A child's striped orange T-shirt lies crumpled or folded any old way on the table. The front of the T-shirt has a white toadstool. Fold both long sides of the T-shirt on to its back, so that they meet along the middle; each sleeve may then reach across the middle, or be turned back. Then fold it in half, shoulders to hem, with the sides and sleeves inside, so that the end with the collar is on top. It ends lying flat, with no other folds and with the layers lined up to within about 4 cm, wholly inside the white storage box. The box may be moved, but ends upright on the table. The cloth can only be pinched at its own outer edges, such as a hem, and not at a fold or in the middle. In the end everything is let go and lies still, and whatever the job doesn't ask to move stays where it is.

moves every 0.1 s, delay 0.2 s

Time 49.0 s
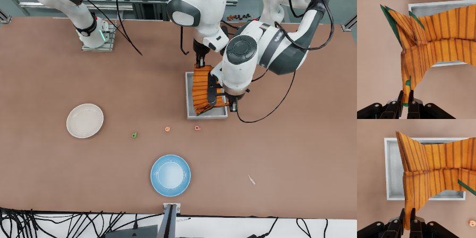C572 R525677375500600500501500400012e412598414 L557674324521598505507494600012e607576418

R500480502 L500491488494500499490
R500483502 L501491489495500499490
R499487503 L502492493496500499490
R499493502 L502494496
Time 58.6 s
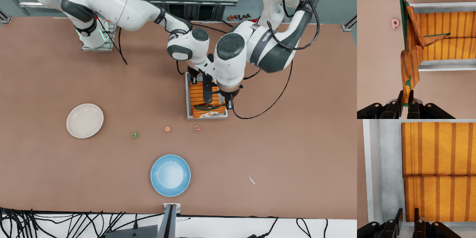C572 R522726384501600498503498400023e414608409 L555678327523597501502499600012e606575420

R464452508
R446463509503499502500
R433473510503499502500
R428479510
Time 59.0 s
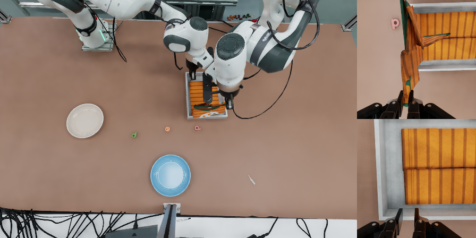C572 R513713384500600498502498400023e406597411 L555678327523597501502499600012e606575420

R428481510
R429481510 L500497510500499500490
R430479510 L500494520499498500490
R432477509 L499494539499496500490
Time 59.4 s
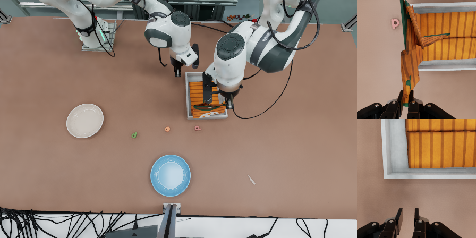C572 R494710385498600500502500400023e395586415 L555678327523597501502499600012e606575421

R433476508499498498500 L497494556499495500490
R435476506498498498500 L497507564499495500490
R437476504497499498500 L496520567499496501490
R441476502496499498500 L496539560499496502490
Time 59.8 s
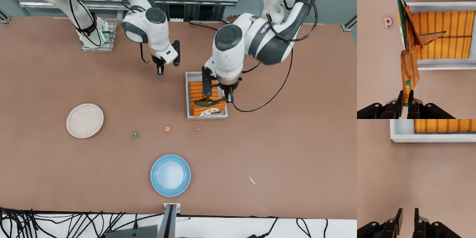C572 R473706387498600504502504400023e384574428 L555677339525597501500499600012e608572426

R445476500494499499500 L496553552499497503490
R457478498493499499500 L498557550496497504490
R469479497493498499500 L499556550493498503490
R486482496494498498500 L500553550487498502490
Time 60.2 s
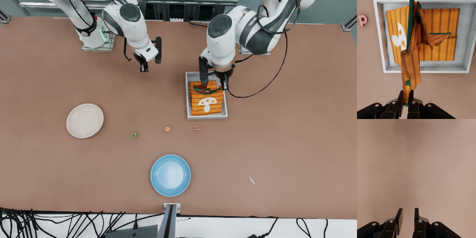C572 R452702389498600504502504400023e381567449 L555692357525597500499500600012e609569434

R500485496496498497500 L502549549481499501490
R510488497497498496500 L501540547476499502490
R515490498499498496500 L501533545473499502490
R517491499499498495500 L501521541471499503490
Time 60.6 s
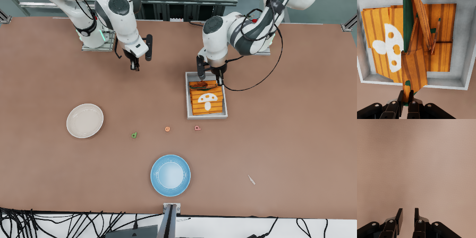C572 R446700388496600500501501400023e382566460 L556707368527595485499516599012e609568437

R517490499499498495500 L499513538470498503490
R515491499499498496500 L498507531474498504490
R510492499 L497504526478499504490
R506494499 L499501516486499503490
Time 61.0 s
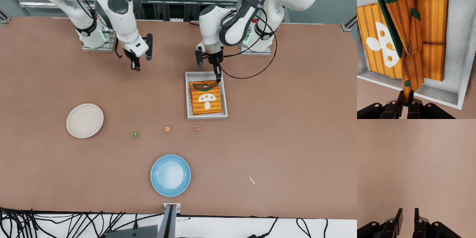C572 R449699388499600500503500400023e382566460 L557715380526585454499548588012e607567441

R502496499 L499499508492498502490
L499498503497498502490
L499498500498498502490
L498498500
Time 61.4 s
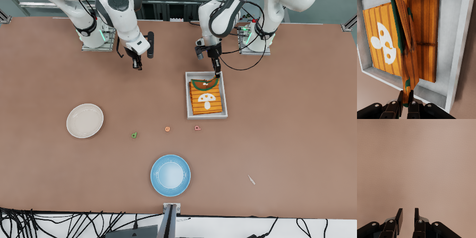C572 R450698388501600499503499400023e382566461 L557715384526581447499555584012e606567443

R499501501 L498498500
R499501501 L498498500
R499501501 L498498500
R499501501 L498499500
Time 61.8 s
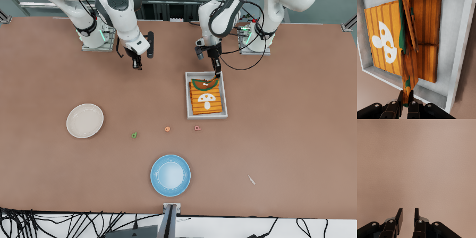C572 R450698388501600499503499400023e382566461 L557715383526581447497556583012e606567443

R499501501 L499499500
R499501501
hold
hold
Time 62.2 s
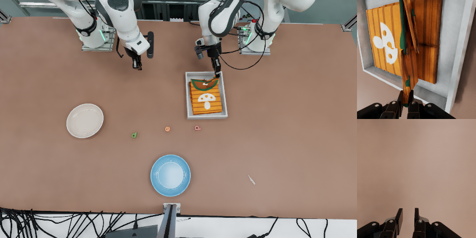C572 R450698388500600499503499400023e382566461 L556715384525581446496556583012e607567443

hold
hold
hold
hold
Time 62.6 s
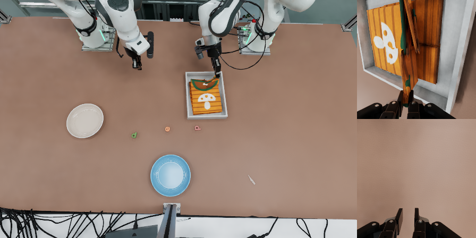C572 R450698388500600499503499400023e382566461 L556714383525581446496556583012e607567443

L500500501501501500515
L500500501501501500515
L500500501501501500515
L500500501501501500506
hold
